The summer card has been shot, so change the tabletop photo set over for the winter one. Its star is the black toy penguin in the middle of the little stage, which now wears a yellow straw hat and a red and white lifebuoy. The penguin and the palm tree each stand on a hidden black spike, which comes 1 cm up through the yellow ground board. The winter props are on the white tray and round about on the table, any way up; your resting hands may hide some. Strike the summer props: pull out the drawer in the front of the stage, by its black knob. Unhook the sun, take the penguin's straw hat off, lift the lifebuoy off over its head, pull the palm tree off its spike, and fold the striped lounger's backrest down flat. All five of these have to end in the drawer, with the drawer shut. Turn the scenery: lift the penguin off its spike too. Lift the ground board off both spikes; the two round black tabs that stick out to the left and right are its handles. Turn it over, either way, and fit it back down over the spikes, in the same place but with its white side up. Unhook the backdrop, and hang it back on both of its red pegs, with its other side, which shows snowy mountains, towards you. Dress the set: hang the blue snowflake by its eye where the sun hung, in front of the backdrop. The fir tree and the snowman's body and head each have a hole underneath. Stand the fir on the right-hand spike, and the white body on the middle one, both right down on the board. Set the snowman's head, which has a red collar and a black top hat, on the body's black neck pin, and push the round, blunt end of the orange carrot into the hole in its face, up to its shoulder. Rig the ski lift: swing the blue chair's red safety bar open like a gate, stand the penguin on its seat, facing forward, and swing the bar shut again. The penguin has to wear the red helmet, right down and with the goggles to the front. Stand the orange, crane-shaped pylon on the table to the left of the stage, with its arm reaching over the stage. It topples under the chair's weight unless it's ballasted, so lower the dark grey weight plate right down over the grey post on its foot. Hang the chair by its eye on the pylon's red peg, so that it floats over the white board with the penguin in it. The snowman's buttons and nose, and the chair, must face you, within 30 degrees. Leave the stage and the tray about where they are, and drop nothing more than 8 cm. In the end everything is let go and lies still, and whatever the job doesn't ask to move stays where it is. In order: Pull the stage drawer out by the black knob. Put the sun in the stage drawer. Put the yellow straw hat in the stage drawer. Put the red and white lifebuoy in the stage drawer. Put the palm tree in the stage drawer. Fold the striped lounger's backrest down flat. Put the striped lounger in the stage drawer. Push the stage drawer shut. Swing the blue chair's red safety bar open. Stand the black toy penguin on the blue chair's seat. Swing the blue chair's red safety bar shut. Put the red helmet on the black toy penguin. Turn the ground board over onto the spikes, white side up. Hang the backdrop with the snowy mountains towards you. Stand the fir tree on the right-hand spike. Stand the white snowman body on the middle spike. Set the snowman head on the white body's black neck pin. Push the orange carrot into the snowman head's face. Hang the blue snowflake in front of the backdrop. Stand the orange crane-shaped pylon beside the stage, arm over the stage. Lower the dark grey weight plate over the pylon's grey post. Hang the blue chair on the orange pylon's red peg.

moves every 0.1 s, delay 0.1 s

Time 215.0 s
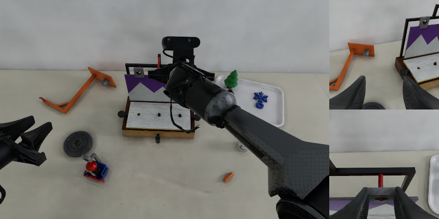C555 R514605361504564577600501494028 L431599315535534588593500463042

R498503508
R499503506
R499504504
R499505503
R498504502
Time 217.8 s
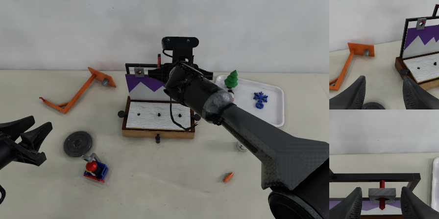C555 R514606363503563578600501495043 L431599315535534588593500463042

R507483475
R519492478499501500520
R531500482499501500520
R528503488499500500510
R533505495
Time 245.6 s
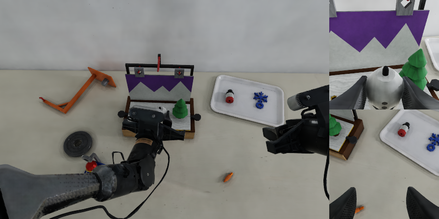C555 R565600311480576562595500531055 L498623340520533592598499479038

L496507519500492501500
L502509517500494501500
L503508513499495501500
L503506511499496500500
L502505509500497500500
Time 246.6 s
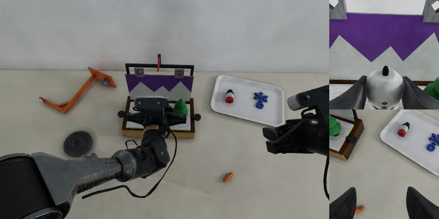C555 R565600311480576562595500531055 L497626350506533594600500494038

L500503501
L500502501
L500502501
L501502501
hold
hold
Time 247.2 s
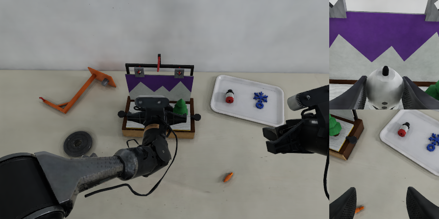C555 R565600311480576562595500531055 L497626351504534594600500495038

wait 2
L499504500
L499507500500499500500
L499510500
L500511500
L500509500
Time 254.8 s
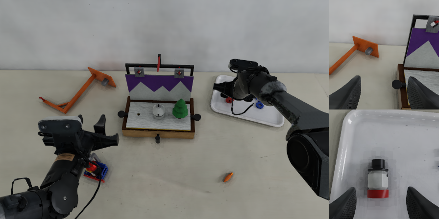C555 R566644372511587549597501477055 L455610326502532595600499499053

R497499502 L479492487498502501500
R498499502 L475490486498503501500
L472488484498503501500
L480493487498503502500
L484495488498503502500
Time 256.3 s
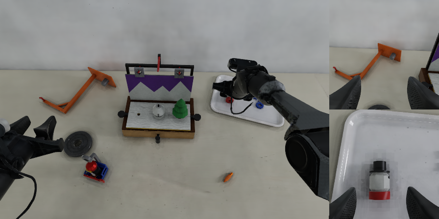C555 R565644373511586549597500478055 L431598316501532595600500499053

L501504497498502501500
L502504498
L502504498
L503504498
L503504498
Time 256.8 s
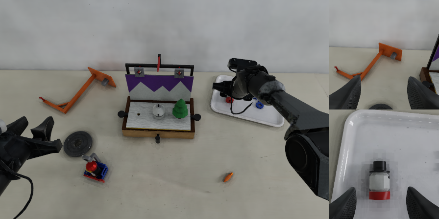C555 R565644373511586549597500478055 L430598316501532595600500499053

L502503498
L502502498
hold
hold
hold
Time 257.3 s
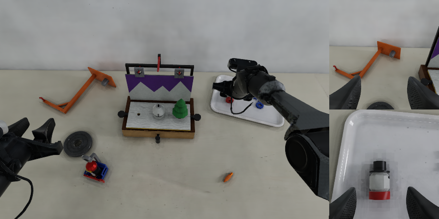C555 R565644373511586549597500478055 L430598315502533594600501497053

hold
R499507503499501499500
R499513506498501498500
R500516508498501498500
R501517508
R501512506
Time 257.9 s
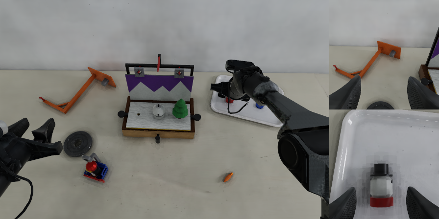C555 R565648375513587548597498477055 L430598315502533594600501497053

R502509505
R502507505
R502507505
R502506504
R502506503
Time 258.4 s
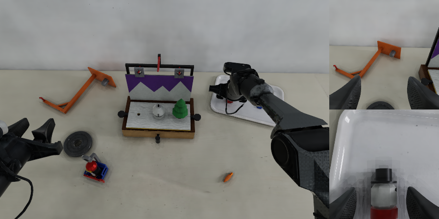C555 R565652377513587547597498477055 L430598315502533594600501497053

R502505504
R502504504
R502503503
R502501501
R502500501
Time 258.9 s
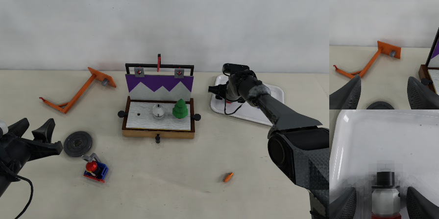C555 R565654378513587547597498477055 L430598315502533594600501497053

R502499501
R502499500
R502500500500500499494
R502500500500500499494
R502500500500500499489
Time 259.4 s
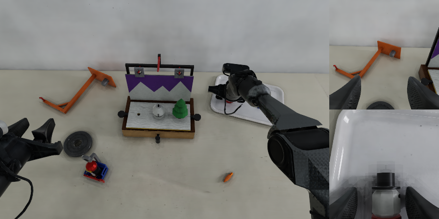C555 R565654378513587548597497477051 L430598315502533594600501497053

R502500500500500500489
R501500500500500500489
R501500500500500500489
R501500500500500500489
R501500500500500500489
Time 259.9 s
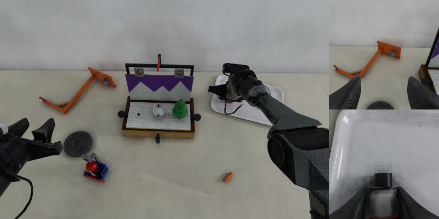C555 R565654378514587548597497477030 L430598315502533594600501497053

R501500500500500500489
R501500500500500500489
R501500500500500500494
R501500500500500500494
R500500500500500500494
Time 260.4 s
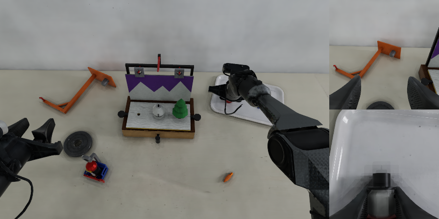C555 R565654378514587548597497477027 L430598315502533594600501497053

R500500499500500500505
hold
hold
R500491500 L507504503496500492494
R500481500 L514508507493500485494
R499475499501497499500 L520510509491500479491
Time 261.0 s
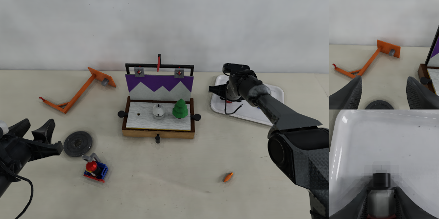C555 R565654378514587547597497477027 L431599315503535594600498497049

R498469500503494498500 L523510511490499476494
R495470500505487496500 L524509510489499476500
R494475498506482494500 L524509510489498477500
R493480497507479492500 L525509509488498476500
R492480497509478492500 L525508509488498476500
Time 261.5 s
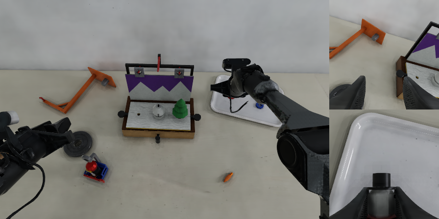C555 R565646377512586550599492489027 L438604317513546588596471501042

R491479496510478491500 L527507508488498476500
R491477495510478491500 L527507508488498477500
R491476494511479491500 L527506507487497478500
R491476493511479490500 L528506506487497478500
R490476492512480490500 L529505505486497478500
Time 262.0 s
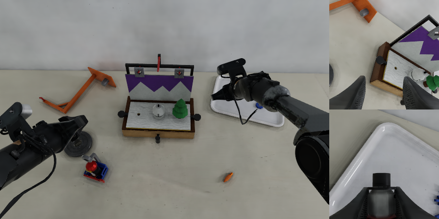C555 R562640373505579561595477522027 L449608320526556579581443514042

R489476491512480490500 L530504505486498478500
R488476490512480490500 L531503504486498478500
R487475489513480489500 L531503504486498479500
R486475487514480489500 L531502503485497479500
R484475486514481489500 L532502503484497479500
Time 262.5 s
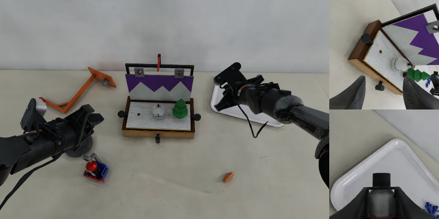C555 R558633367498571571580459544027 L459611321539562569561427531042

R482475484514481489500 L532501502484497479500
R480475483514481488500 L531500501484498480500
R478475482515481488500 L531499500484498480500
R476475481515480487500 L532498500483498480500
R475475479516481489500 L532498500483498480500
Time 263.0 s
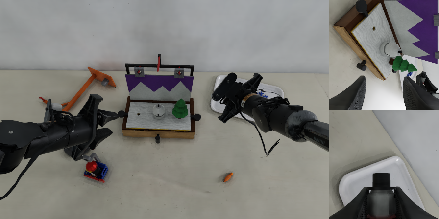C555 R554627360491561578560441554027 L468612321550564558540423550042

R475475478516482489500 L531497500482498480500
R474475476517482489500 L531496499482498481500
R473475475517482488500 L531495498482498481500
R472475474517483489500 L530495498481498482500
R472476473517484489500 L530494498481499482500
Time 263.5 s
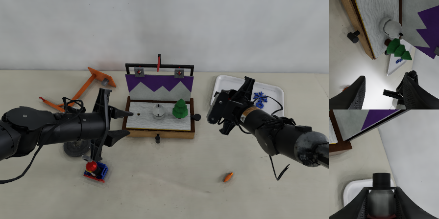C555 R545619351479549584533422554027 L479612321563562546518431570042

R472476471518484490500 L530493498481499482500
R472476470518484490500 L530492497480499482500
R472476468518485491500 L529491496480500482500
R471476467518485491500 L529490496480500483500
R479481478513490495500 L521492496486501488500
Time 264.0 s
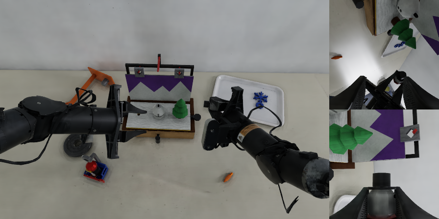C555 R533612337465535587504408539027 L490610320576556531500452588042

R480482477514490495500 L520492496486501489500
R479481473515489495500 L521491496484501488500
R482484477512491496500 L518492497486501489500
R483484478512491496500 L518492496487501490500
R484485478511492497500 L517492496488502490500
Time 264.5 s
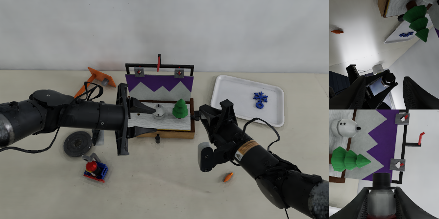C555 R526607327455526585488403523027 L496608319583551522493471595042

R484485477511492497500 L516492497488502491500
R485487481510493498500 L514492496489502492500
R490490489507496500500 L515491496488502491500
R495492495504498502500 L516490496487502490500
R497493498502500503500 L516490496486502490500
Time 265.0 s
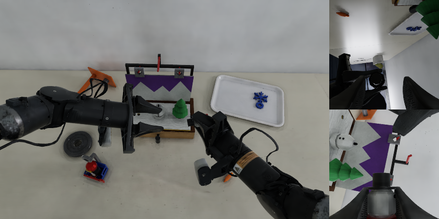C555 R521604320448520583480403511027 L500606319588545515491486599042

R498493499501500503500 L513492496490502493500
R498494499 L512492496490502493500
R498494499 L512492496490503493500
R498495499 L513491495489503492500
R499496499 L513491495488503492500
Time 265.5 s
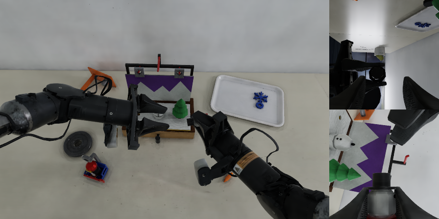C555 R520603320448518583481402510027 L503604318591540508491501600042

R499498500 L511492496491502494500
L508494496494502496500
L507495496497502497500
L506496497498502497500
L506496497499502498500
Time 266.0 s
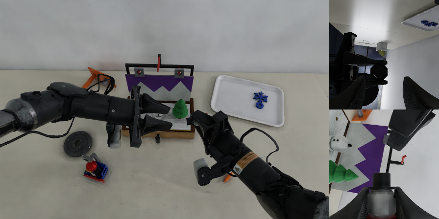C555 R520603320448517583483402510027 L505603318593536505491509599042

L505496497499502498500
L504497497
L503498498
hold
hold
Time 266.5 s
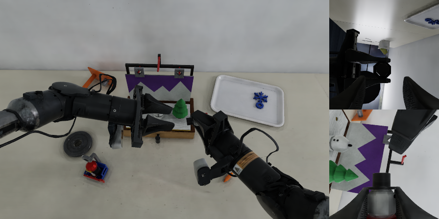C555 R520603320448517583483402510027 L506602317594535503493510599042

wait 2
L506502500500497500500
L513503500500494500500
L517506501500494501500
L515509502500495501500
L510508503500496501500
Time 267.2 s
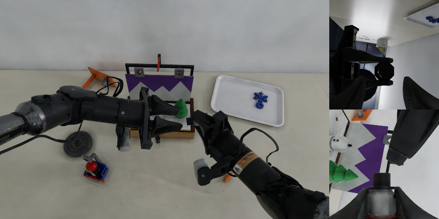C555 R520603320448517583483402510027 L511602316594533506490512599042

L508509504500497502500
L506509504501498502500
L506508504
L506505505
L505504505
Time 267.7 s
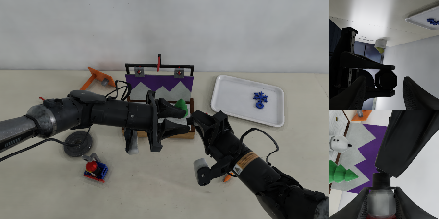C555 R520603320448517583483402510027 L515604316594534507488513598042

L505504505
L504504504
L503503504
L501502504
L499502505
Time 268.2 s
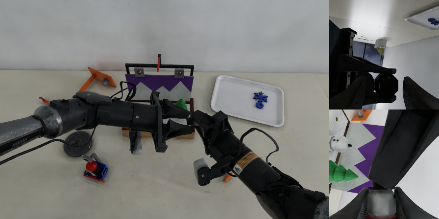C555 R520603320448517583483402510027 L517605316594534507488513598042

L499502505
L499502504
L499502503501499501494
L499501502501499501494
L499501501500500501489
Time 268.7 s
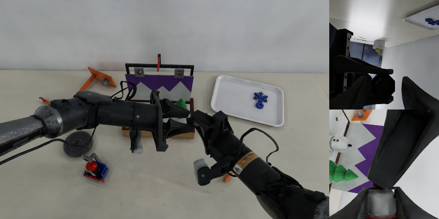C555 R520603320448517583483402510027 L517605317594534508487512598038

L500500501500500500489
L500500500500500500489
L499501499500500500489
L499501499500500500489
L499501500500500500489
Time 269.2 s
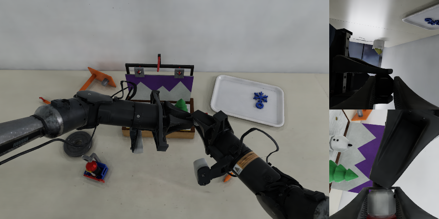C555 R520603320448517584483402510027 L518605317594534508487511599020

L499501500500500500490
L499501500500500500494
L499501500500500500494
L499501500500500500494
L499501500500500500504
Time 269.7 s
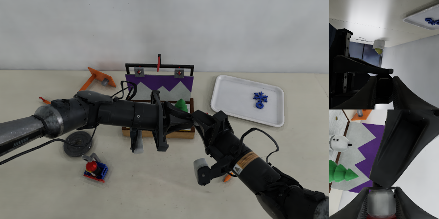C555 R520603320448517584483402510027 L518605317594534508487511599018

hold
hold
R500500500500500500516
R500500500500500500516
R500500500500500500509
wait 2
